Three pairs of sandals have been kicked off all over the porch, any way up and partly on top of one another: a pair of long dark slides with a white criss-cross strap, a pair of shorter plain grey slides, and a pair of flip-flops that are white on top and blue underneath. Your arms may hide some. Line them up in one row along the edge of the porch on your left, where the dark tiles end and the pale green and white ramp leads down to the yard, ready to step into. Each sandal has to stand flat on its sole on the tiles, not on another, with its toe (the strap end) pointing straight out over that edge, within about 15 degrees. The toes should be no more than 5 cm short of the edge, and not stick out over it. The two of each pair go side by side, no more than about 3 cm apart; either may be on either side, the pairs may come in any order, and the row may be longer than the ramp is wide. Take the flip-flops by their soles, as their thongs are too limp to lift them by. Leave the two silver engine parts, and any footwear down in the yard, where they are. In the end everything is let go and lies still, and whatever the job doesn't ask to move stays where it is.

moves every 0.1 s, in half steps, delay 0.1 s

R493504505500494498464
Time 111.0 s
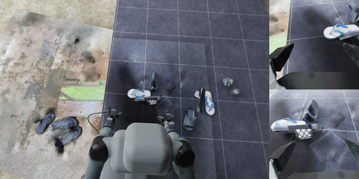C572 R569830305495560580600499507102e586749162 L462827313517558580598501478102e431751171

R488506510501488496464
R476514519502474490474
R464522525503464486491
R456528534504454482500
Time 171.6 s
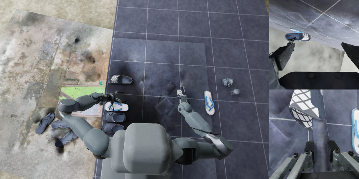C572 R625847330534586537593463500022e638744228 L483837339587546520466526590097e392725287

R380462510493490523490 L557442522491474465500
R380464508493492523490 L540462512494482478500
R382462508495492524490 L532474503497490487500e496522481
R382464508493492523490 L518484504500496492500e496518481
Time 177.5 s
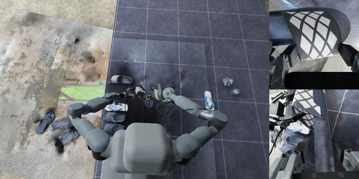C572 R529821331453588510587544521049e635733269 L514828351591524534458542581075e400744284

R511480498
R522458494
R532442492e529436490
R555446491503506496460e538426475 L491500504497496505490
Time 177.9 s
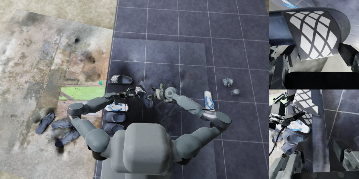C572 R533816330453588510587545520049e637729266 L514828351591524534458541581075e400744284

R572458488504510493460 L480500508494494509490
R590492478504516491469 L458502514489488516490
R601514476504522491487 L443508519483482525490
R611532468502526488500 L427508526477478530490
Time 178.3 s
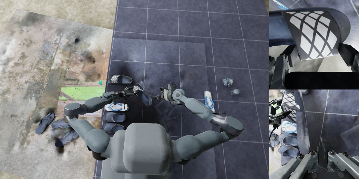C572 R551811329459590517591539512008e645717256 L507829355585536539448542574075e396739283

R612538470503528486500 L422508531473476533490e463454480
R613542468503528486500 L415516534474476536490e473464484
R614542470503528486500 L415518538477476534490
R615542469503530486500 L412526539475476534490
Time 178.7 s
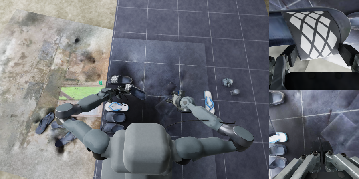C572 R576818324474592528595529493004e649710241 L488834362564563544425538554075e389730280

R616542471505532487500 L408532542477476534490
R617544469503530486500 L405536546477476534490
R619546469503528486500 L408542542474474536490
R622544474502526488500 L409546545476474538490
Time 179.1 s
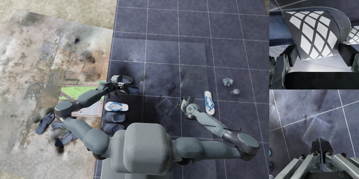C572 R600827320490593536594520472004e651704232 L469841369537585538409525532075e391728284

R623546470500524490500 L411550543476474538490e550522547
R626544473502524488500 L419550538479478532490e551524547
R626544473502522488500 L428546534482480527490
R626546473502522488500 L443536521488486520490
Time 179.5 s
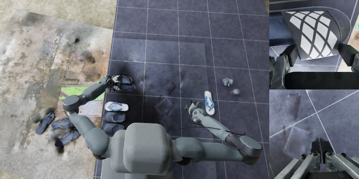C572 R625835315504592538589514456004e651701229 L453851377509596527401506513075e400731293

R628544473502526488500 L460524514491490513490
R626544471503528486500 L475514503494496507490e516488520
R624544474503528484500 L487506501e507480516
R622546472503530486500 L490502500
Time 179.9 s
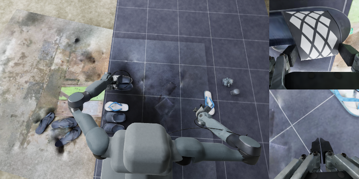C572 R651844310520590539580508440004e651703229 L448855379501598522400500507075e406732298

R624544472503532484500 L494504499
R626544473503532484500e496546509 L496504497
R624544474503530484500e494554509 L496504497e504484511
R628544471505532485500 L496502497e505480513
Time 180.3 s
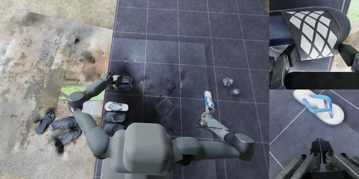C572 R676853306538586535565502424004e650710233 L447855379501598522400499507075e406730299

R628542475505530485500 L496500501
R613534478503524486500
R600528482502522488500
R572520488504516493500
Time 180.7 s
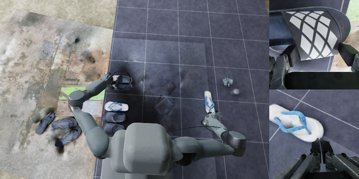C572 R697860301551581529550499413004e648720236 L446855380500598522400498508075e406729300

R546512493501510494500 Le505480513
R521506496 Le505480513
R504504501 L498498502
R498502502
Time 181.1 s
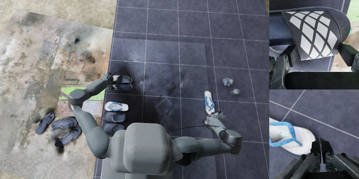C572 R708863299557578525543498410004e647725238 L447855379500598522400499508075e407726302

R496502501
R495502503
R495502503
R496502501
R496502501
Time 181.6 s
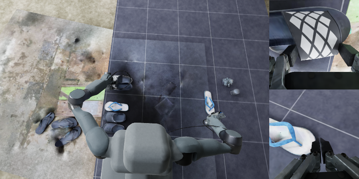C572 R709863299557578525543498410004e647725238 L446855379500598522400498508075e407726302

R498502502
hold
hold
hold
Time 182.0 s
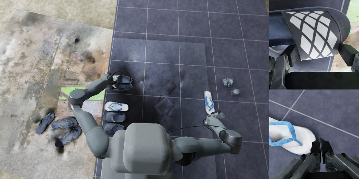C572 R708863299557579525543498410004e646726238 L447855379500598522400498508075e408726302

hold
R504506503 L500506502
R509512504 L500510502499500504490
R521528508 L496524501
R532538511 L495536497497498504490
R544548513 L491548496e532516515
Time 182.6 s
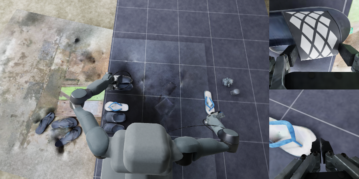C572 R710868301556579526543499410004e644731241 L448858380499598522400497508075e410728303

R554550515 L492552498497498504490e536520516
R553542511 L488546500
R552532507 L488540500
R539514500 L486530497
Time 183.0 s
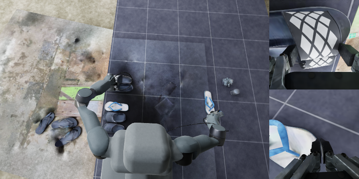C572 R716879305555580526543500410004e636745248 L448867380498598520400496507075e416732306

R526502495 L490520498
R501498494 L492510500502500502524
R474500497 L494504499502500502524
R449504498 L495502497500500500520e505492507
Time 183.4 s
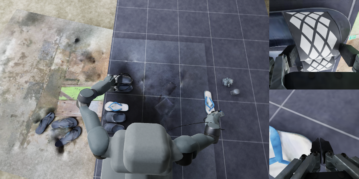C572 R718880305557578525542498409004e632750251 L447870380497598521400496507084e418734306

R437504499 L495502497498500500506e506490509
R428506503 L492502500
R425508507e513488476 L496502499
R425510509e509494477 L496502497
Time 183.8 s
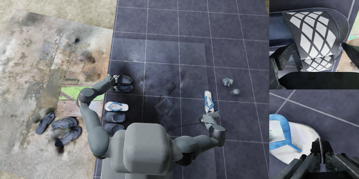C572 R708880305558578525542498409004e637744247 L447870380497598521400496507098e419733307

R425510509
R424510513
R423510515
R425508519
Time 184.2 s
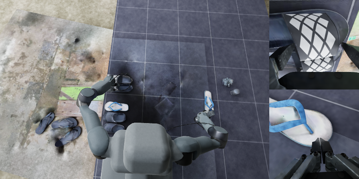C572 R698880307558577525541498409003e638743244 L447870379497598520400496507098e419733307

R426508523
R431506527 Le506490509
R441502527 Le508488510
R451498521
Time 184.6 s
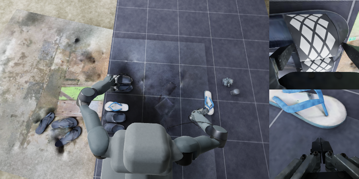C572 R683881312557578525542498409003e637743245 L447870379497598520400496507098e419732307

R458494516e497506495
R464480505e507492485
R462468494
R471456500500494500540
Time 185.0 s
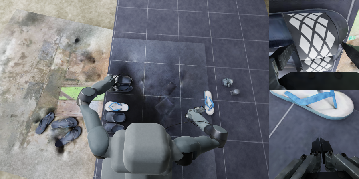C572 R675878314557578525542498409003e638743245 L447870379497598520400496507098e420731308

R477450512502490500540
R499456536502482500540
R515464556500476500540
R531470559500478500540
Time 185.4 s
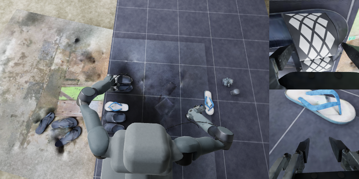C572 R672869319553579531552499414051e642736243 L447870379497598520400496507098e420731308

R539476557500478498540
R535484540500484498528 Le507490507
R526490522498492498515 Le507490507
R517496508498496498505
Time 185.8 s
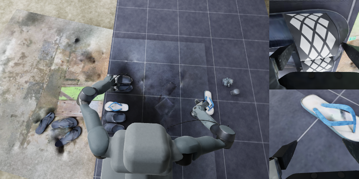C572 R676865330548579539563500422098e642734245 L447870379498598520400496507098e420730309

R508498502e500506492
Re500506492
R501502496
hold
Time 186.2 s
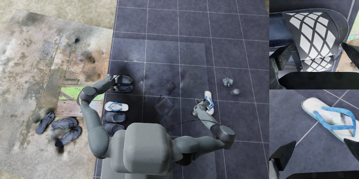C572 R678865331548578539564499423100e642734244 L447870380497598520400496507098e420730309

hold
hold
hold
R508502491500502500460
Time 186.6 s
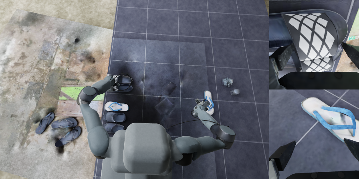C572 R678865331548578539564499423100e642734244 L446870379497598520400496507098e420730309

R513502484500504500460
R533500468500508500460
R550498457500510498460
R567498442501512496460
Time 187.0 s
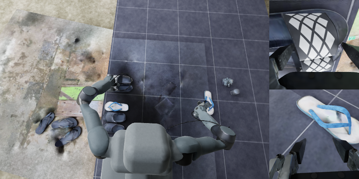C572 R680866328548579538562500421060e643734243 L446870379497598520400496507098e421730309

R570500437500514498460
R575498432500516498474
R577496432501516496489
R575502436501514496500
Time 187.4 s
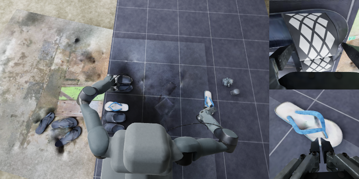C572 R693866316553578533554499416006e644732239 L447870379497598520400496507098e421730309

R571506441500512498500e499508477
R564514456500510498500e493522486
R555524471500508498500
R542538492
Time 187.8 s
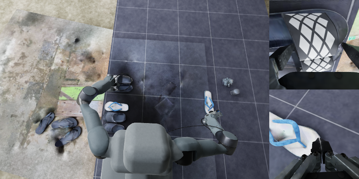C572 R707867304557578528546499411003e644733236 L447870379497598520400496507098e421730309

R542542505
R539536510
R540528506
R532516503
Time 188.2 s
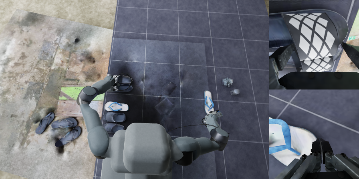C572 R713878305556578528545499411003e637745242 L447870379497598520400496507098e421730309

R524508501
R514502501
R508498500
R504498501
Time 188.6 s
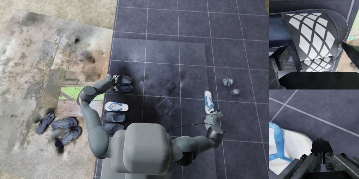C572 R716880305557577527544499410003e633750245 L447870379497598520400496507098e421730309

hold
hold
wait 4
R504504503
R505508503
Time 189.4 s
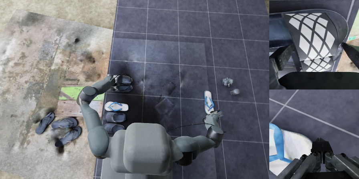C572 R717880306557577527544499410003e633750246 L447870379497598520400496507098e421730309

R510510502
R512508500
R512504500
R512504500
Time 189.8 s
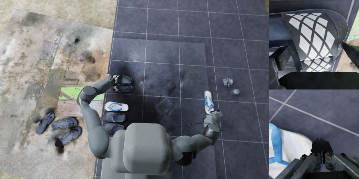C572 R717882307557578528545499411003e629754249 L447870379497598520400496507098e421730309

R508504500
R507502497
R507502497
R504504499
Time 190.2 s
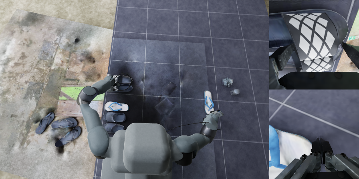C572 R718883307557577528545499410003e626757252 L447870379497598520400496507098e421730309

hold
hold
R500500500
hold
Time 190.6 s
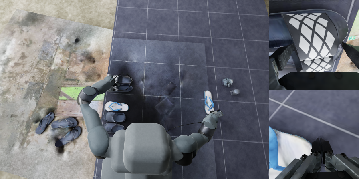C572 R719883307557577528544499410003e625758253 L447870379497598520400496507098e421730309

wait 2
R496500499
R494500501
R482500500
R471498500
R454500505
